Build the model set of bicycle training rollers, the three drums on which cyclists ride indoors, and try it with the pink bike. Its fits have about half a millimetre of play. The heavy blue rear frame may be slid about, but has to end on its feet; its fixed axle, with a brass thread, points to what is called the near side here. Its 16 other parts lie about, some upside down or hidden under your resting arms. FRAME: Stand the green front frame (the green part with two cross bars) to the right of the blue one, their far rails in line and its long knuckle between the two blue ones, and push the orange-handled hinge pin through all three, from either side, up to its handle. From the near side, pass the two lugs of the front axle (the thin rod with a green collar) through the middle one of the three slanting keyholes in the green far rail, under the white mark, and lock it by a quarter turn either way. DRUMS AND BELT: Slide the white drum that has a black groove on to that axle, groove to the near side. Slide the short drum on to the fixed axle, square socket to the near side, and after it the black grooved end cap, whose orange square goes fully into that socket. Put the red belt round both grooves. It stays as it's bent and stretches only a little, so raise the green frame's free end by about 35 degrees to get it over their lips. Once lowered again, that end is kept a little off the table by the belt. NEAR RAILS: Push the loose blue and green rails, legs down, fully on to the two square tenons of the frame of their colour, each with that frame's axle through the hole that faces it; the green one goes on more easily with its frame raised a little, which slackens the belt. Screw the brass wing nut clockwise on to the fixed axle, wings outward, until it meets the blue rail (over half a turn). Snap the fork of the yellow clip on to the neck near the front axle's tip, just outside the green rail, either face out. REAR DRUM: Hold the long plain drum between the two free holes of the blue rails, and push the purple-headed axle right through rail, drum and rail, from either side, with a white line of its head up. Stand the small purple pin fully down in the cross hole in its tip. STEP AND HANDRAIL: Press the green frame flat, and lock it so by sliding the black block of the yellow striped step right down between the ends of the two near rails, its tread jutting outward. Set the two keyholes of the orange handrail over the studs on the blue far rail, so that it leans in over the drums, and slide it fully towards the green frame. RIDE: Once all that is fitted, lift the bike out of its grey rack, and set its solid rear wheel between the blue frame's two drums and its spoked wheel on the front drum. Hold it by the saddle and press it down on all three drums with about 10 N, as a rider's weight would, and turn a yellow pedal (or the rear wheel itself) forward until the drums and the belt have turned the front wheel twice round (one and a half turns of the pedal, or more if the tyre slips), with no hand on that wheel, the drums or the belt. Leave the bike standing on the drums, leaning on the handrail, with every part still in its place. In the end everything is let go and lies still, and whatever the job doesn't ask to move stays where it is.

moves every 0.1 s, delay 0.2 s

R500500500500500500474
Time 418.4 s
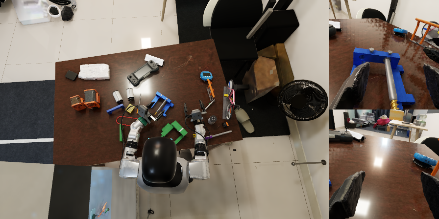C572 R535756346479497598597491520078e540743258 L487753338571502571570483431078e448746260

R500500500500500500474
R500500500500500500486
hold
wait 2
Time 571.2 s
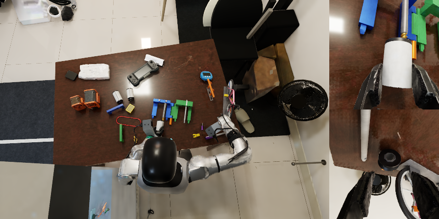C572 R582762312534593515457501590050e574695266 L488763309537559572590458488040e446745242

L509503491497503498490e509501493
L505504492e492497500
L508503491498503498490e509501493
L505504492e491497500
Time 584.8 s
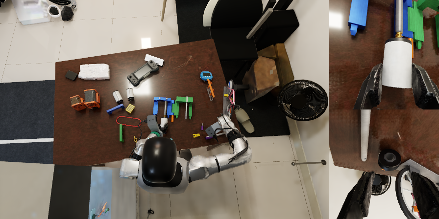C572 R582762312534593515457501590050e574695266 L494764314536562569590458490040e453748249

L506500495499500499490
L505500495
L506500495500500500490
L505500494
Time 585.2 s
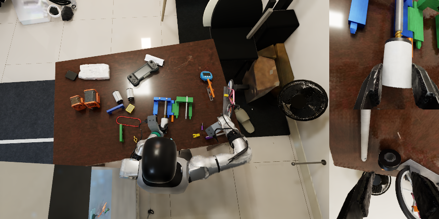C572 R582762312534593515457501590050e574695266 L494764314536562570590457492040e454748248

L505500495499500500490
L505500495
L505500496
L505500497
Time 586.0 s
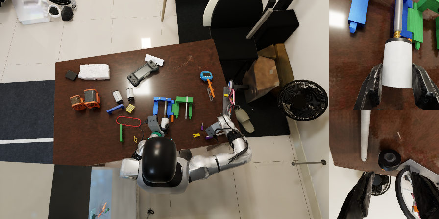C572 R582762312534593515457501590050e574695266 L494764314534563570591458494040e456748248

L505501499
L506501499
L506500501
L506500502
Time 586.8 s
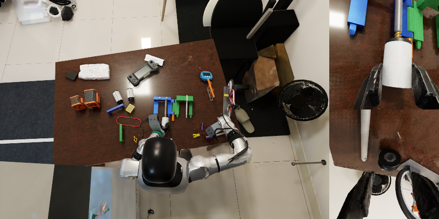C572 R582762312534593515457501590050e574695266 L495764315534563570591459493040e456748250

L503500504
L502500504
L502500503
L502500501
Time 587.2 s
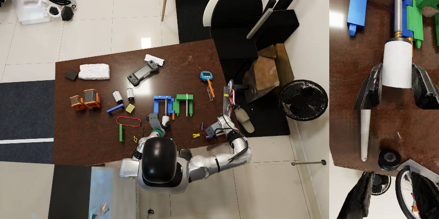C572 R582762312534593515457501590050e574695266 L496764317535563569591458493040e456748252

hold
L502500499
hold
L502500499
L502499499
L502499499
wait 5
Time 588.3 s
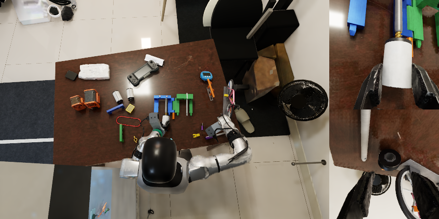C572 R582762312534593515457501590050e574695266 L496764318535563569591458493040e457748252

L502500499
hold
L502500499
L502500498500499500490
L503500497
L502501496
L502502495500499501490
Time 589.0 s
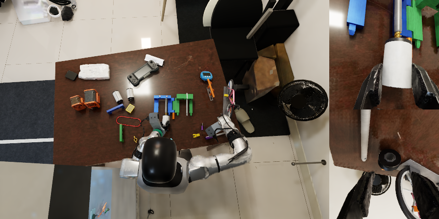C572 R582762312534593515457501590050e574695266 L496764318535563569590457494040e457748252

L503502495
L503502495500499501490
L503502495499499501490
L503502495
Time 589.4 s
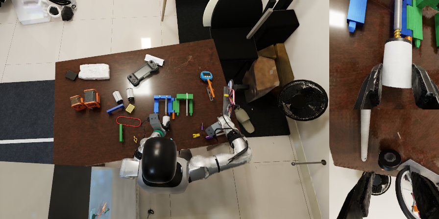C572 R582762312534593515457501590050e574695266 L496764317533563570591458496040e458748251

L503502495500499500490
L501502496
L501501498
hold
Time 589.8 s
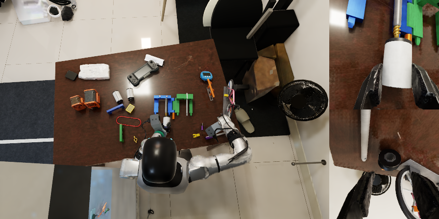C572 R582762312534593515457501590050e574695266 L497765315532564570591458497040e459748250

L501501499
L501501499
L501501499
L501501498
L501501498
L501501498
hold
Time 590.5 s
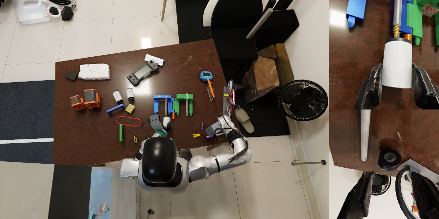C572 R582762312534593515457501590050e574695266 L497764315532563571591458497040e459748249

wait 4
L500500500
L499499501
hold
L499498502
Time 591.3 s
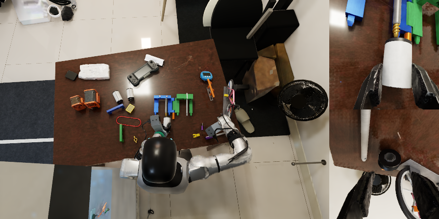C572 R582762312534593515457501590050e574695266 L498765315532563571591458497040e459748249

L499498502
L500498503
L500499503
L500500503
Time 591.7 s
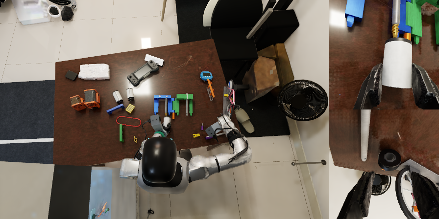C572 R582762312534593515457501590050e574695266 L498764315532563571591458496040e459748249

L499501503
L499501503
L500501504
L500501504
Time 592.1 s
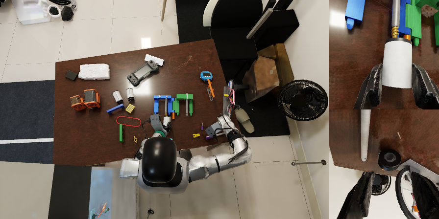C572 R582762312534593515457501590050e574695266 L497764316532563571591458497040e459748250

L500500504
L500498505
L500498507
L499498508
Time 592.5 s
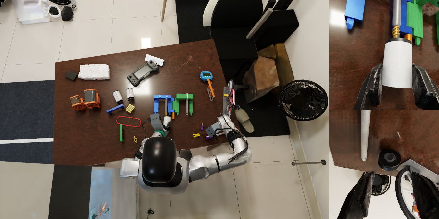C572 R582762312534593515457501590050e574695266 L498765316532564570591459496040e459748251

L499497509
L498497509
L498497510
L497497510
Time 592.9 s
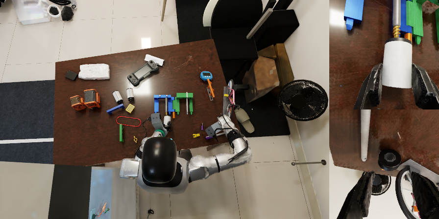C572 R582762312534593515457501590050e574695266 L498765318533564569591459496040e459748252

L498497510
L498497510
L498497509
L497497507
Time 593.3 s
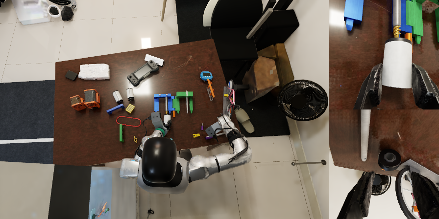C572 R582762312534593515457501590050e574695266 L498765319533564569591459496040e460748253

L497496505
L498496505
L497496505
L497496505
L498496505
L497496505
L497496505
L498496505
L498496505
L497496505
L497496505
L498496505
L498496504501498500490
L498496503501497500490
L498496502502497500490
L498496502
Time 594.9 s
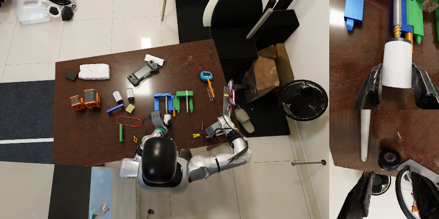C572 R582762312534593515457501590050e574695266 L498765320532565569591459496040e460748254

L498496502
L499497501
L499498500
L499499499500498500490
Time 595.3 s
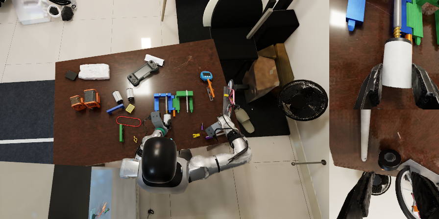C572 R582762312534593515457501590050e574695266 L498764320531563571591458498040e460748253

L499499499
L500499499
L500499499
L500499499
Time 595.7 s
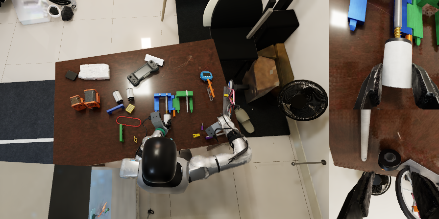C572 R582762312534593515457501590050e574695266 L498764319530563571591458499040e461748253

L500499499
L500499498500498500490
hold
L500499499
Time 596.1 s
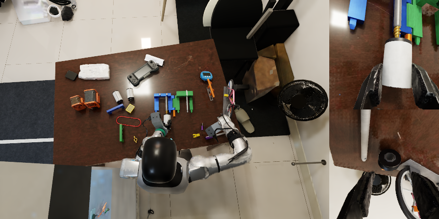C572 R582762312534593515457501590050e574695266 L498764319529564571591458500040e461748252

L500499499
hold
L500499499
hold
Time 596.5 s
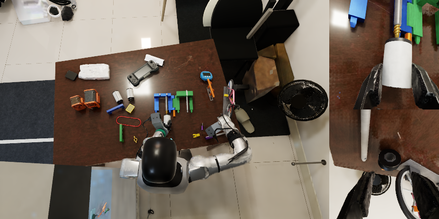C572 R582762312534593515457501590050e574695266 L498764318529564572591458500040e461748252

hold
L499500502
L499500503
L499500503
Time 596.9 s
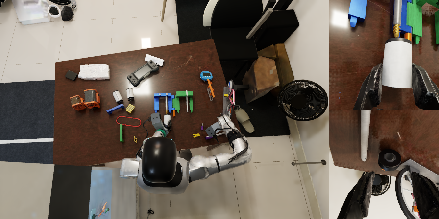C572 R582762312534593515457501590050e574695266 L498763318529563572591458500040e461748251

L499501503
L500501504
L500500504
L500500504
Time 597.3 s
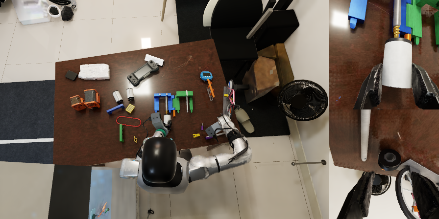C572 R582762312534593515457501590050e574695266 L498763319528563572591459500040e461748252

L500500504
L500501504
L500501504
L500500504
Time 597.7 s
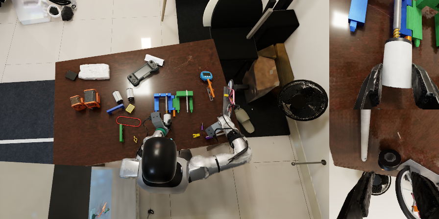C572 R582762312534593515457501590050e574695266 L498763320528563572591459500040e461748253

L500500504
L500500505
L501501505
L501501505
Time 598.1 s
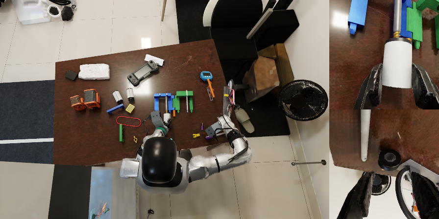C572 R582762312534593515457501590050e574695266 L498763321528563572591459500040e462748254

L500499507
L500498508
L499498509
L499498509
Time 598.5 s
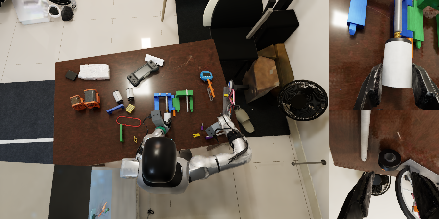C572 R582762312534593515457501590050e574695266 L498764322529564571591459500040e462748256

L498498509
L498498507
L498498506
L498498505
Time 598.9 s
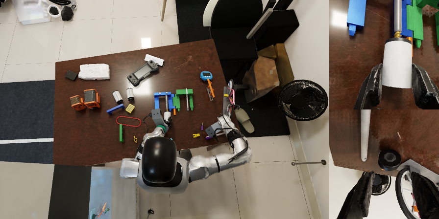C572 R582762312534593515457501590050e574695266 L499764323529564571591459499040e462748257

L497498505
L497498504
L498498504
L497498504
L497498504
L498498504
L498498504
L497498504
L498498504
L498498504
L498498503
L499499502
L499499501
L499499500
L500500499
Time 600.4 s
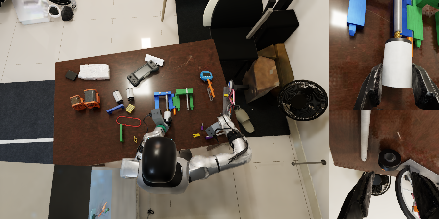C572 R582762312534593515457501590050e574695266 L499764324529564571591459500040e462748257

L501500498500501500490
L501500497
L501500497
L501500498500499500490
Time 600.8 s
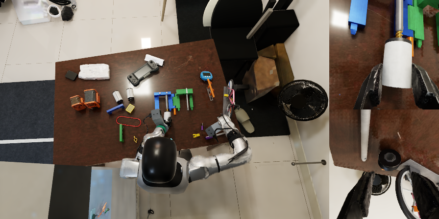C572 R582762312534593515457501590050e574695266 L498764323529564571591459500040e462748256

L501499499501497501490
L500499500501496501490
L499499501502496501490
L499499501502496501490
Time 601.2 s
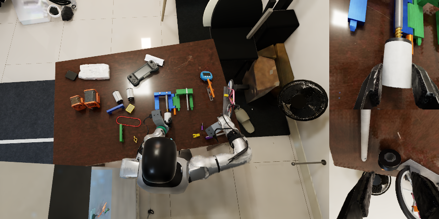C572 R582762312534593515457501590050e574695266 L499764322528564572591459502040e462748255

Re500500500 Le499500500
L500499501501498501490
hold
hold
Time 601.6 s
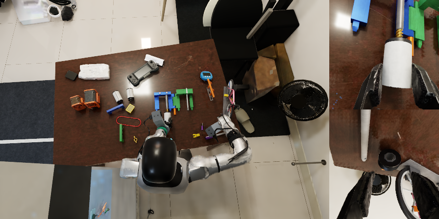C572 R582762312534593515457501590050e574695266 L498764322524563574591460505040e463748254

hold
hold
hold
hold
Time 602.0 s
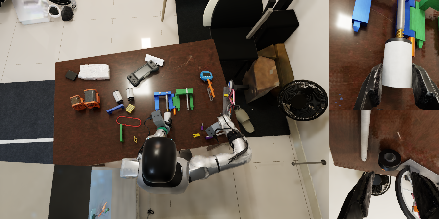C572 R582762312534593515457501590050e574695266 L498764322523563574592460505040e463748254

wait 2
L501500500
L501499501
hold
L501499502
L500500502
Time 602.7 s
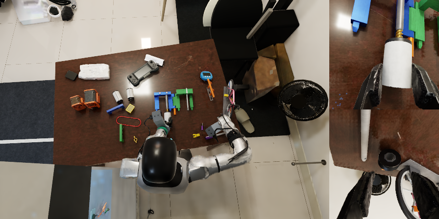C572 R582762312534593515457501590050e574695266 L499764323523563575592460505040e463748255

L500501503
L499501502
L499501503
L499500503
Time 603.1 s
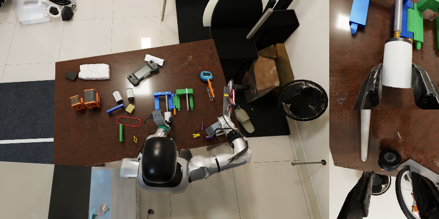C572 R582762312534593515457501590050e574695266 L499764323523563575592460505040e463748256

L500500503
L500501503
L500500504
L500499505
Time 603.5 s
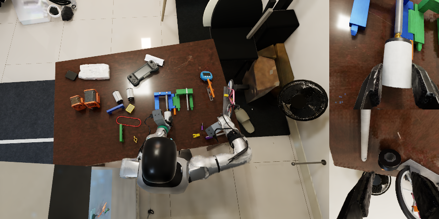C572 R582762312534593515457501590050e574695266 L499764324523563574592461505040e463748256

L500500505
L500500502
hold
hold
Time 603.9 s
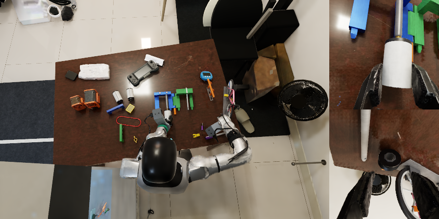C572 R582762312534593515457501590050e574695266 L499764326523563575592461505040e464747257

hold
hold
hold
hold
hold
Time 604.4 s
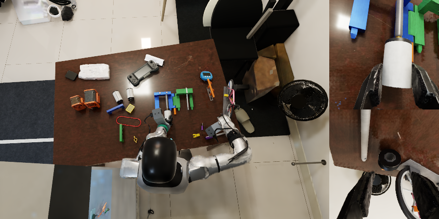C572 R582762312534593515457501590050e574695266 L499764326523563574592460505040e464747258

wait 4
L500500502500500500504
L500500503
Re500500500 L500501502e498500504
L500501503
L500501503499499501500
L499501504
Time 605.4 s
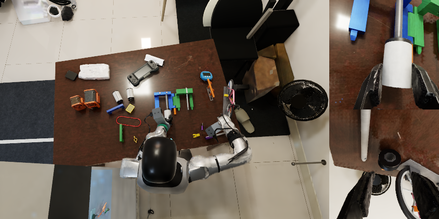C572 R582762312534593515457501590050e574695266 L499764327523563574592460505040e463747259

L498501504
L499501505
L499500505500499500500
L499501505
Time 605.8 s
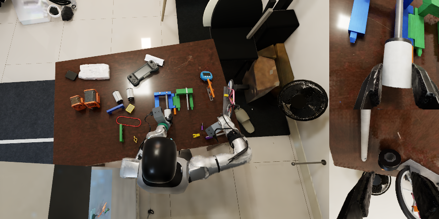C572 R582762312534593515457501590050e574695266 L499764328522563574592461506040e464747260

L499501506
L499500507
L499500506
L499500504
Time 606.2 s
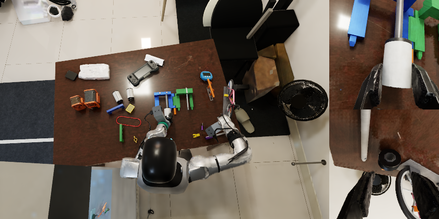C572 R582762312534593515457501590050e574695266 L499764330522563574592461506040e464747261

L500500502
hold
hold
hold
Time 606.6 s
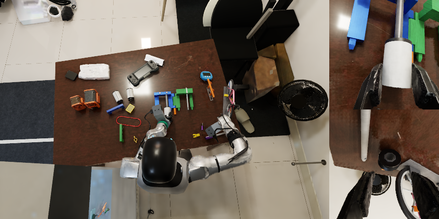C572 R582762312534593515457501590050e574695266 L499764330522563574592461506040e464746263

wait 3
L499500506500500499507
L499500511
L499500518501500492500
L498500522502500486500
L498500525502500481500
L498500525502500481500
